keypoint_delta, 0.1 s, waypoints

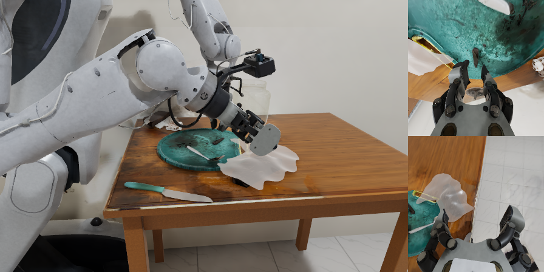R 117 202 496, 78 59 20, 25 0 -97, 121. L 49 304 816, 0 100 0, -83 0 56, 24. Camera 364, 0 38 92, 100 0 0

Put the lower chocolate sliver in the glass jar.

L500500499504501497497501502
